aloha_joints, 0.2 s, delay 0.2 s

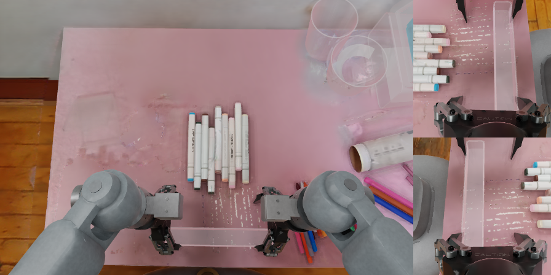R joints -65 56 -2 104 -36 -27 -66, 249 -102 9, 0 34 -94, 100 0 0, 91. L joints 66 -66 0 -104 48 28 71, 250 55 10, -1 -33 -94, -100 1 0, 92. Camera 117 0 1097, 28 0 -96, 1 -100 0
[1.153, -1.153, 0.006, -1.811, 0.832, 0.496, 1.235, 0.91, -1.136, 0.980, -0.032, 1.808, -0.622, -0.464, -1.153, 0.90]

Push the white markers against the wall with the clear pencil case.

[0.999, -1.203, 0.005, -1.674, 0.816, 0.467, 1.285, 0.91, -0.976, 1.039, -0.045, 1.675, -0.617, -0.434, -1.217, 0.91]
